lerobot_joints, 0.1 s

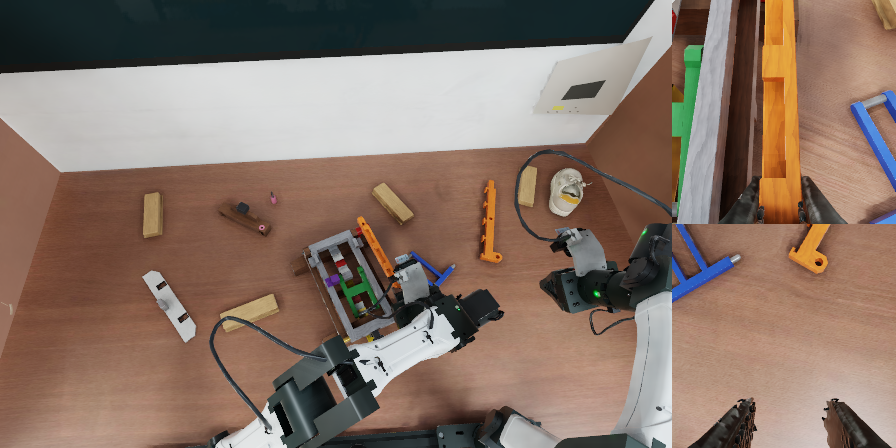R joints -38 77 72 -68 -19 -46, 256 -378 222, 41 8 -91, 18 -98 0, 32. L joints -66 130 102 -57 -46 -84, 300 -108 103, 68 24 -69, 35 -94 2, 14. Camera 57 43 865, 48 -3 -88, -7 -100 -1
{"right_j1.pos": -37.6, "right_j2.pos": 77.4, "right_j3.pos": 72.4, "right_j4.pos": -68.0, "right_j5.pos": -19.0, "right_j6.pos": -45.6, "right_grip.pos": 35, "left_j1.pos": -65.8, "left_j2.pos": 129.7, "left_j3.pos": 101.5, "left_j4.pos": -56.6, "left_j5.pos": -46.0, "left_j6.pos": -84.3, "left_grip.pos": 16}

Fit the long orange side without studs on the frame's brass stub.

{"right_j1.pos": -37.6, "right_j2.pos": 77.4, "right_j3.pos": 72.4, "right_j4.pos": -68.0, "right_j5.pos": -19.0, "right_j6.pos": -45.6, "right_grip.pos": 35, "left_j1.pos": -65.8, "left_j2.pos": 129.9, "left_j3.pos": 102.0, "left_j4.pos": -58.0, "left_j5.pos": -46.0, "left_j6.pos": -84.2, "left_grip.pos": 0}
